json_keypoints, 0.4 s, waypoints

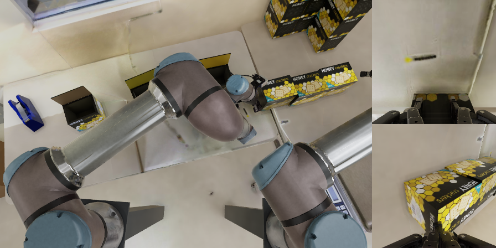R 617 -758 147, 38 66 -65, -19 74 65, 0. L 535 -310 40, 12 -48 -87, 97 25 0, 43. Camera 76 -2 1160, 30 3 -95, 0 -100 -3
{"right": {"points": [571.4, -837.7, 224.7, 618.7, -765.6, 140.6, 614.9, -750.8, 153.6]}, "left": {"points": [520.0, -251.8, 143.8, 565.5, -301.8, 39.7, 504.0, -317.4, 39.6]}}

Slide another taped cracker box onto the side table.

{"right": {"points": [559.9, -841.3, 257.0, 610.9, -784.0, 160.0, 599.6, -739.6, 198.8]}, "left": {"points": [528.0, -285.8, 143.9, 573.9, -335.8, 40.0, 512.3, -351.5, 39.8]}}
